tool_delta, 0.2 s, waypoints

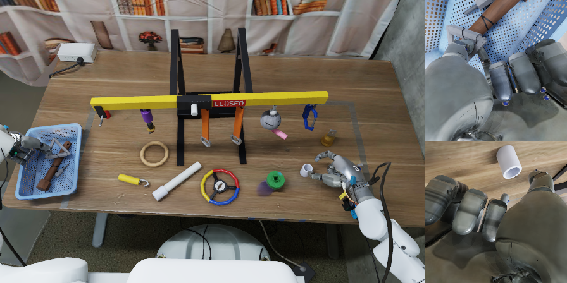R 340 937 437, -51 80 32, -54 -1 -84, 45, tips -59 -133 237, -57 -187 236, -27 -142 137, -6 -144 132, 16 -145 128. L -563 960 502, 61 79 -7, -78 62 14, 8, tips -43 160 222, -43 176 223, -21 153 128, -1 156 123, 20 157 118. Camera 1015, 0 87 50, 100 0 0

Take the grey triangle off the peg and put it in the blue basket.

R500500500500500500491t501498500i500500500 L500500500500500500538t498495502i498506502m500500500l500500500
